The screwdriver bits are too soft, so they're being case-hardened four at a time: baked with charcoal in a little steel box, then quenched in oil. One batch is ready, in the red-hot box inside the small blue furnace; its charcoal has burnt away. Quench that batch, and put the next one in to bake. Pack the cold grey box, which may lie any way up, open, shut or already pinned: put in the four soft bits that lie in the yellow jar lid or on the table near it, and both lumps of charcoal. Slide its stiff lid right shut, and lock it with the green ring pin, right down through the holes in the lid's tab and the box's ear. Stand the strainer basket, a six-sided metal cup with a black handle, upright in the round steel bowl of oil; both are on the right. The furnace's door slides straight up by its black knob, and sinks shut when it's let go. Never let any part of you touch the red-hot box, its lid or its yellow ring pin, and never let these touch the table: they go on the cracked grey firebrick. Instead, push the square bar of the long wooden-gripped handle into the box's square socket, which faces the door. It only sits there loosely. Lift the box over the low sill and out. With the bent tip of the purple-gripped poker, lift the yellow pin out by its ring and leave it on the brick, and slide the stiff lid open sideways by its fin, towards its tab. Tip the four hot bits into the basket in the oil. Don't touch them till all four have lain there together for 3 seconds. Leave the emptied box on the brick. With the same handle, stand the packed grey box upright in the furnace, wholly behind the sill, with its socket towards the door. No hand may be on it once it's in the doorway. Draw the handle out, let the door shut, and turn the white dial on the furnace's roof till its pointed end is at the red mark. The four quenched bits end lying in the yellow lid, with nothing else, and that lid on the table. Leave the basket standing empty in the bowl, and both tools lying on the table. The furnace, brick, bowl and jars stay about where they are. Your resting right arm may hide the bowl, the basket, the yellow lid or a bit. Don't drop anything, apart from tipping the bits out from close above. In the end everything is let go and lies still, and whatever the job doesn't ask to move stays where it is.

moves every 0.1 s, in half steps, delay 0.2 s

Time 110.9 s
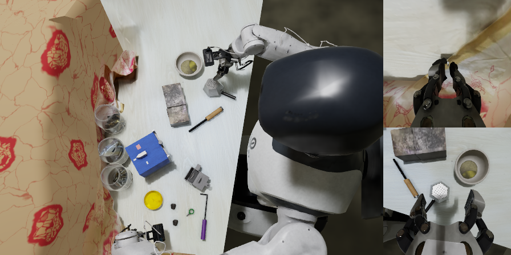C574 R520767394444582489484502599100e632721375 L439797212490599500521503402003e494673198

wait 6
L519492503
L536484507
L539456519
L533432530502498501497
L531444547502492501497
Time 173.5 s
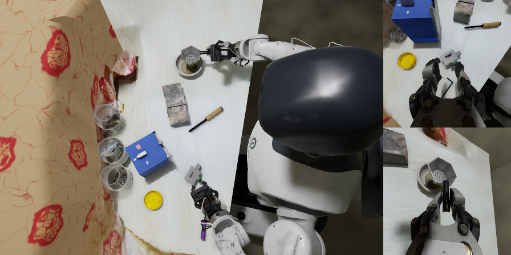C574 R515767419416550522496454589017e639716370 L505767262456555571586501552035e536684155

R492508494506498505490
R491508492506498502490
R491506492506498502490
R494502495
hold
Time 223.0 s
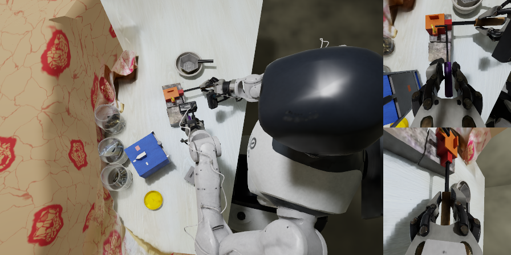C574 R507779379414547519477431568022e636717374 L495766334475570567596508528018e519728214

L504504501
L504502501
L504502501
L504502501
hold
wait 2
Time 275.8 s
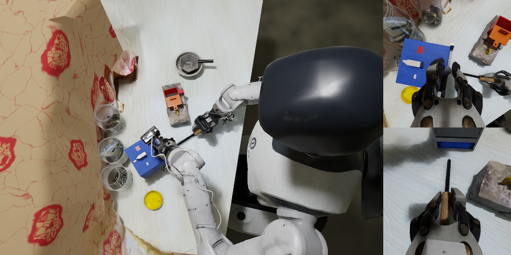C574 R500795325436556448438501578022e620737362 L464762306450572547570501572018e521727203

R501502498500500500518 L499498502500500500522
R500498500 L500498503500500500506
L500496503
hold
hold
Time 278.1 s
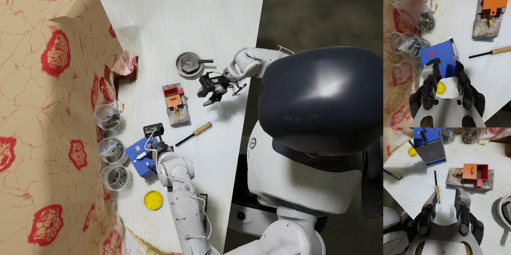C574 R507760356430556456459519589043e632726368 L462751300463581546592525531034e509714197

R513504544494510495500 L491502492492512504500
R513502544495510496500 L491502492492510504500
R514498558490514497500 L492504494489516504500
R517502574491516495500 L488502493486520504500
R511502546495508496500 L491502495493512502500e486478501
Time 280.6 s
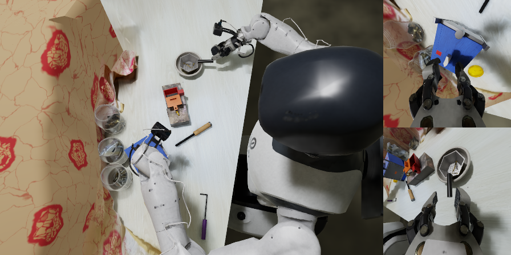C574 R521778416421555474507551586043e628724376 L453752296476593528577536447034e496693204

R496502499 L485502490484524507500
L489500494489516504500
L491500495489516504500e487446513
L488502493485524506500e482414522
L483498489486518507500
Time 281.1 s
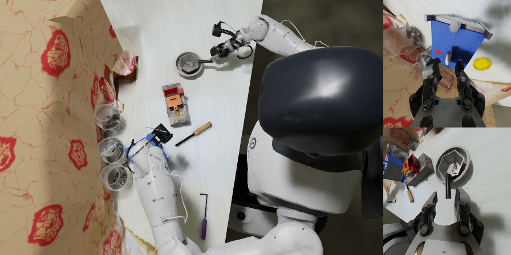C574 R521779416420554474507552585043e627725376 L451752295476594523566533432034e494687207

L485498487489512507500
L491502492492514504500
L494500495493508502500e497466513
L494498495e499482507
hold
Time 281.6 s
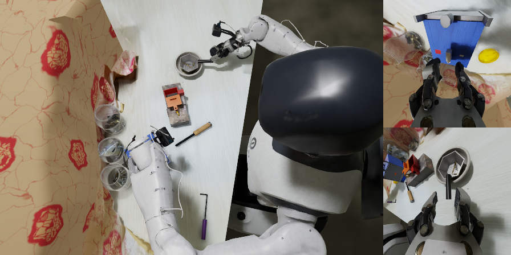C574 R520779416420554474507552585043e626725376 L449752294476595518553529420034e491674211

hold
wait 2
R488516498 L497516503
R478528495501498498500 L496528505
R480522493 L500528503
R483516496 L500526503e499480517
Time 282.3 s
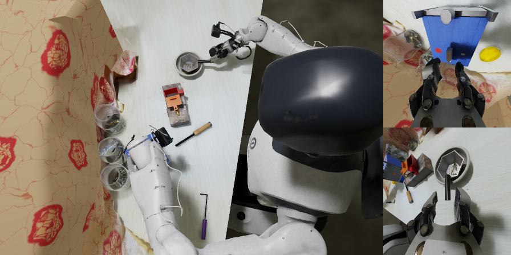C574 R519782416421555474507551585043e625726376 L447755295475595517553528420034e491672213

R484516497 L499526504500502500500e498472522
R485514496 L491520498
R487510497 L494516498
R494506498499500502460 L499514502
R497502500499500502460 L500516503e499476520
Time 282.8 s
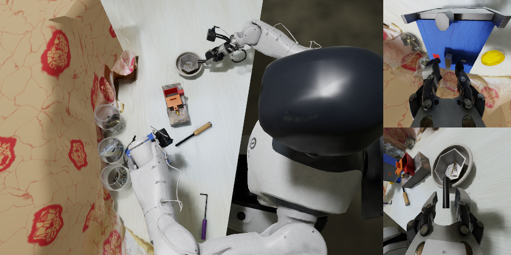C574 R515785415421555473506551586043e622728377 L447760295475595517552528420034e491670217

R500500500500500500471 L499516502e499470526
R500498500500500500484 L490510497
R500498500500500500484 L494508498
R500500500500500500484 L500504500500500500476
L503504500501500498476e501488506
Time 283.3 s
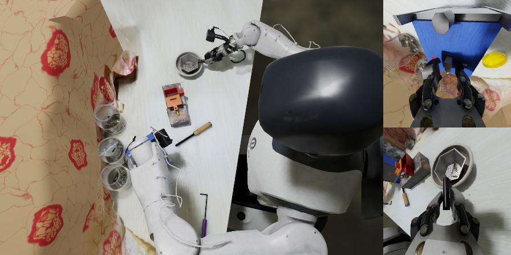C574 R514786415421554473506552585017e621728377 L446763296475595517553528420034e491668220

L502502501501500498485e501488506
L500500500500500500494
L500500500500500500494
L500500500500500500494
L500500500500500500504
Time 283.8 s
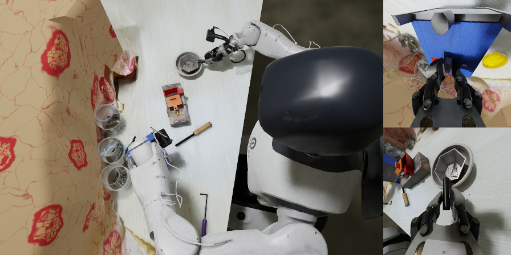C574 R514786415421554473506552585017e621728377 L446763296475595517553528420017e491667221

hold
L500500500500508500500
L500500500499514502500
L500500500497522500500
L500500500496532499500e502472523
L500500500494540501500e504464529
L500500500493548502500
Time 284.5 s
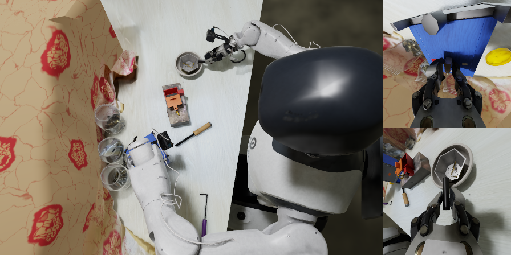C574 R514786415420554473506552585017e621728377 L447763296478596519541527413017e491665222

L500500500493552502500
L500500500493552502500
Re505492507 L500500500492552504500
Re505492507 L500500500493552505500
L499500502495552503500
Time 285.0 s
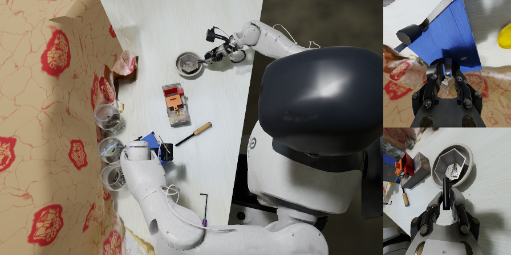C574 R514786415420554473506552585017e621728377 L448764297487597522492521403016e492658229

L499500502496552505500
L499500502495552506500
L499500502495550506500
L500500503498550506500
L500498503498550506500
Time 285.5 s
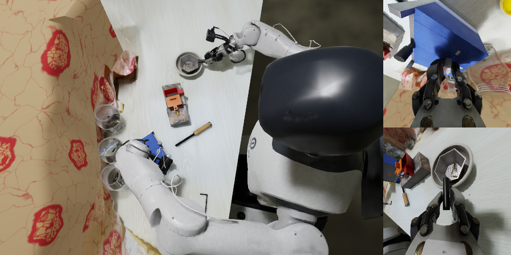C574 R514786415420554473506552585017e621728378 L449764297494597522446515418015e493656233

L500498503498542506500
L500498503499536504500e498506499
L500500503500526503500e497506495
L500500503502516501500
L500500503502508501500
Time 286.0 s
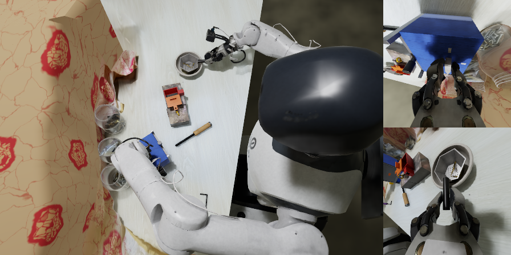C574 R514786415420554473506552585017e621727378 L450764297498598522418511443015e494656235

hold
hold
hold
R500474500 L500500503500500500519
R500448500 L500500503500500500519
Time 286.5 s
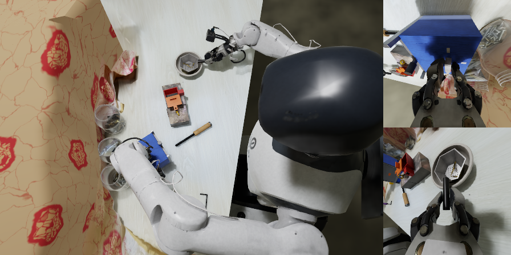C574 R514786415420554473506552585017e622727378 L450764296498597522416511446015e494657235

R501430493502496501490 L500500500500498500512
R504428483502494501490
R505430478503494500490
R509448461503490500490 L501484498
R512464442502484501490 L502470494
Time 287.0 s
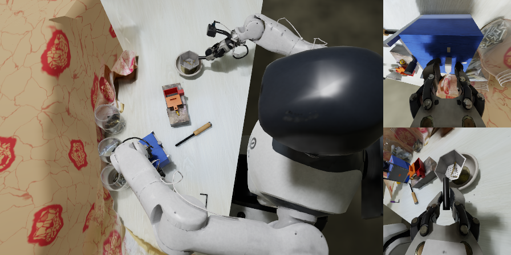C574 R515771411422555471504552585017e627723378 L450764297498597523417511446032e494656235

R517474433500482500490 L498462493
R510482456503490500490 L497474495
R510482456503490500490 L503472490500498500500
R513480443500486500490 L508464481500496497500
R514476433500482500490 L505456478498494499500
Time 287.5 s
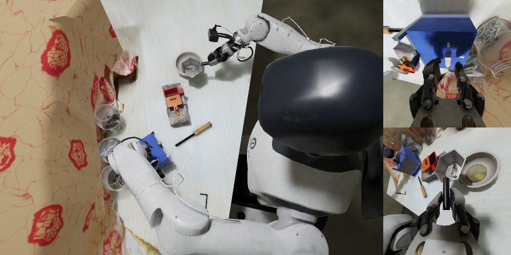C574 R518764398426556462494551586017e632720376 L451757295498597523417511445032e494651232

R510484456502488501490 L503470487
R507486454502488501490e509502486 L512478476498490499500
R507486441503486500490 L523480457497480495500
R506482430504482501490 L524478447497478495500
R506490453502488501490 L517484464497486497500
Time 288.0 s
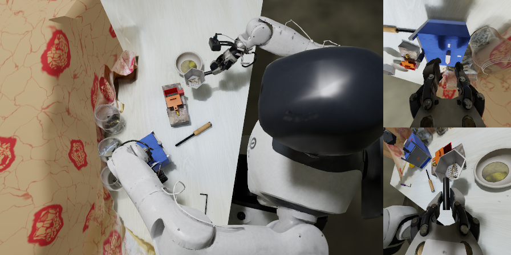C574 R520760383432556453483550585017e635719374 L453750289499598521423512437032e496645226

R504494451502488501490 L517486464497486497500
R503496437504484501490 L523484457497480495500
R502494426504480501490 L524482447497478495500
R501496452502486501490 L517488464497486497500
R497502451503486503490 L517490464497486497500e508492465
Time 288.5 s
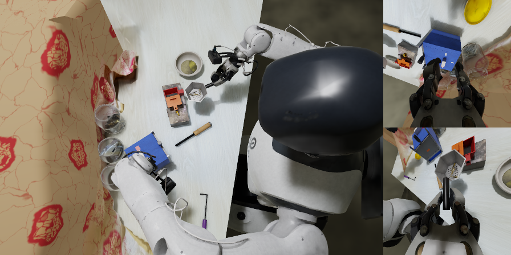C574 R521758367439557445470547583017e636719373 L458746278500598518435514425032e499639217

R494506438507482504490 L523490454497480495500e512490455
R490500424506480505490 L528486448498478493500
R491498451502486504490 L518490466498486496500
R490502453503486505490 L517494464497486497500
R486508442506482505490 L523494454495480496500
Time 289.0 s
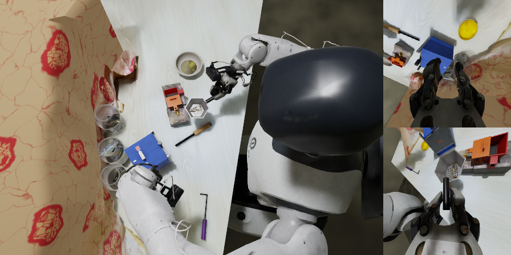C574 R521759352446558439458544579017e634720373 L463744268501599516448514416032e502635208

R485508428506480505490 L528494445495478493500
R487504453505488504490e480520499 L517496464498486496500
R487502450503488505490e480522493 L518498463497486497500
R483506439506486508490 L524498452495480496500
R482504428506484508490 L528500445495478493500
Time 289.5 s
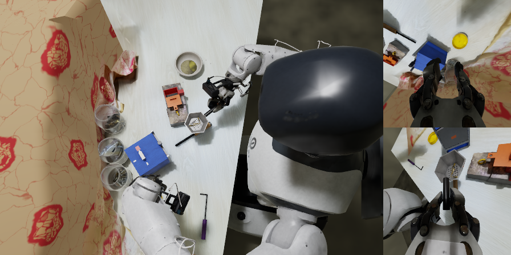C574 R518763339452560436447539576017e629724374 L468743258502599513462513408032e506633200

R487500450503488505490 L517500464498484496500
R487500450503490505490 L518502463498484496500
R485506440506490508490 L523504451497480495500
R483502426505488509490 L526506444497478495500
R487498450502492507490 L518504463497486497500
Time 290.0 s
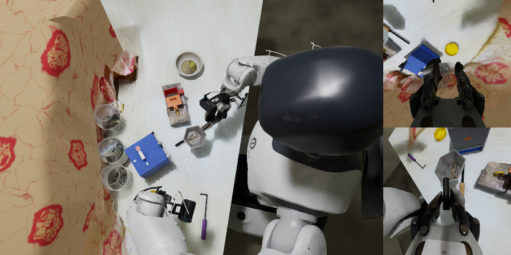C574 R515765325456562435438533572017e624728374 L473743247505599511477512403032e509632193

R487498450503494505490 L519504464497484497500
R482502441506494508490 L524506452497480495500e523512457
R482498425505492509490 L528508445497478495500e525514451
R485496449504496508490 L519504464498484496500
R487496447504496508490 L519504464498486496500
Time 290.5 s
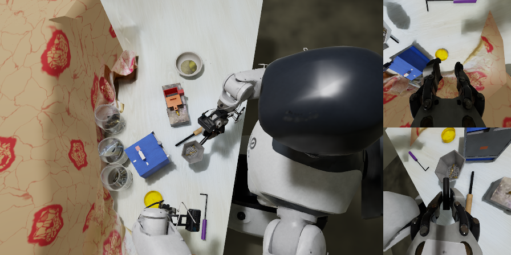C574 R512766310458563435432525569017e618735369 L478745235507599509494510401032e514633184

R483500439506496508490 L524506452497480495500
R483498426505494509490 L528508445495476493500
R487498450502496507490 L517504464498486496500
R478498451502496507490 L518504463498486496500
R465500445508496509490 L524504452497480495500
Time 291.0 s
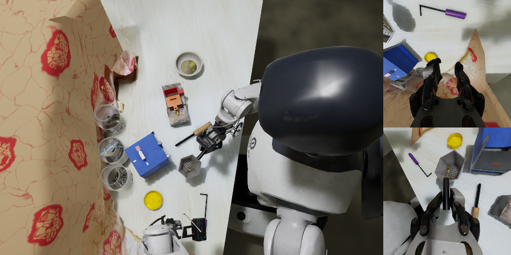C574 R509767296456564437428518567017e612740362 L483747224510599508511507401032e521635176

R463496432508496512490 L529506446497476495500
R475496455504498508490 L518504466497484497500
R464496465504498508490 L513504475497490497500e513490497
R442498470508498512490 L516502472498488496500e513486500
R431494464508498512490 L517504464497486497500
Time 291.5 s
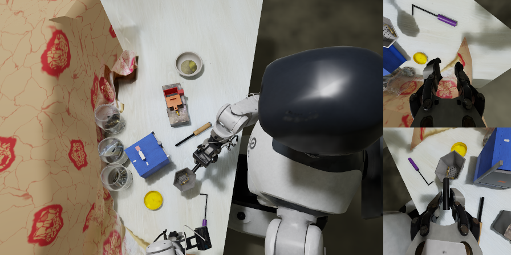C574 R503768283454564439426509566017e603745354 L487748214512599507526504403032e527637170

R452494476505500509490 L511502478498492499500
R450494482505500509490 L506500492
R443496484506500508490 Le495488512
R442492483505500509490 Le494486513
R452494486505500509490
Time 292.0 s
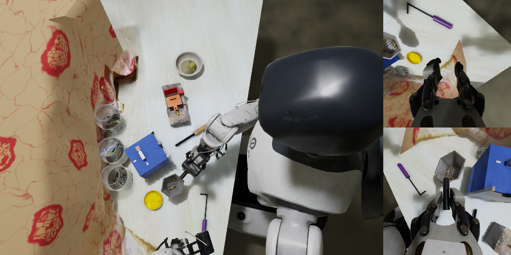C574 R490768277449564443425499566017e592748348 L490749209513599507532502405032e529635169

R466496490503500505490
R472494493503500505490
R474494494503500505490
R477494494
R478494495502500504490 Le495490512
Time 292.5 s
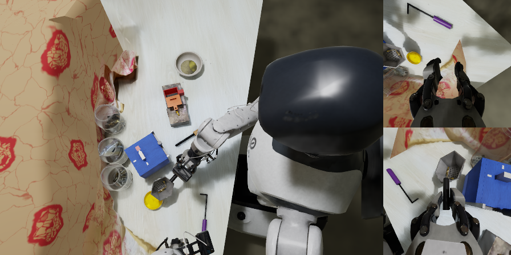C574 R480768274446564445425493566017e584748345 L490749209513599507532502405032e529633170

R481494495 Le494488513
R483494496502500504490
R483492496
R483494496
R488494498
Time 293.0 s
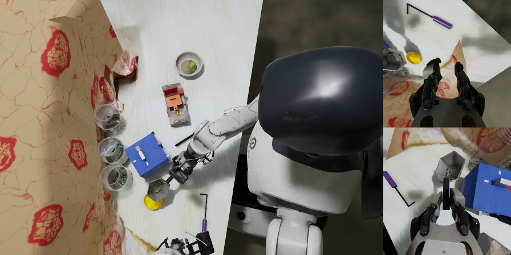C574 R477768273445564446425491566017e581748344 L490749209513599507532502405032e528632172

R493494499
R496494499
R494494501
R494494501
R494494501
R497496500
hold
